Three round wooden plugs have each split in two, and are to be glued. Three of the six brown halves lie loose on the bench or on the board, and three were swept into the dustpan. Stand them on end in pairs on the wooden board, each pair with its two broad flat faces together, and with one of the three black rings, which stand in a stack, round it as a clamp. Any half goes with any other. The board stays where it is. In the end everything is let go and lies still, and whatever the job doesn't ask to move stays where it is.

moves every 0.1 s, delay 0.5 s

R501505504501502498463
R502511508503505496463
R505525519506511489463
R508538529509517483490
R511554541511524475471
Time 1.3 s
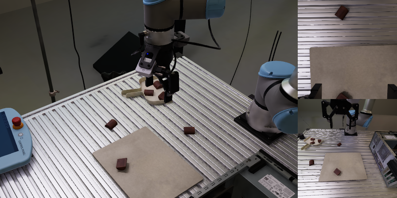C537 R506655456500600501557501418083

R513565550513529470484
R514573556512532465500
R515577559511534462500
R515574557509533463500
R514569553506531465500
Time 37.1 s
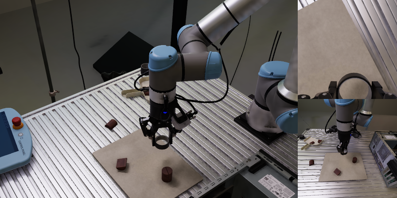C537 R510698443500600500600500509047

R503499476500504500490
R502499487
R501499494
R500499497
R500498499
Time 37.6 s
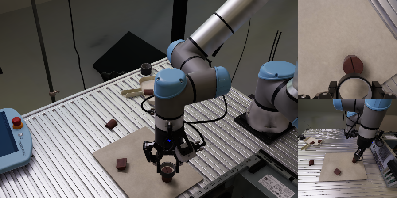C537 R513698421500600500600500497047

hold
hold
hold
hold
R500500503
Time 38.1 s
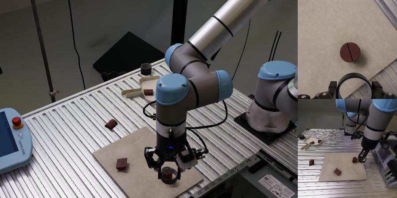C537 R513698418500600500600500495047

R499501507
R499503516
R499505525
R498508531
R498510535
R499514531
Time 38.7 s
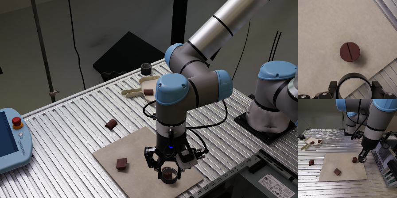C537 R513697418500600500600500495047

R499517525
R500521517
R500525510
R500529505
R500531503
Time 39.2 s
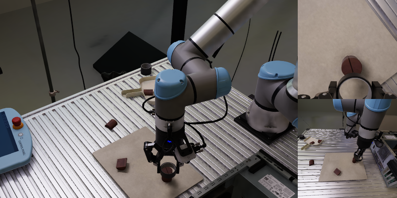C537 R513699426500600500600500495047

R500529502
R501526501
R501520501
R501514500
R501509500500499500514
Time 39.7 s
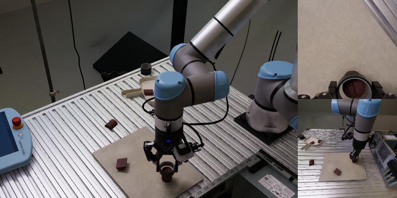C537 R512706430500600500600500495047

R501506500500499500513
R501504500500499500513
R501503500500500500513
R501503500500500500513
hold
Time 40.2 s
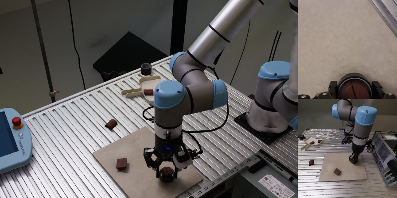C537 R512712430500600500600500495047

hold
hold
hold
hold
hold
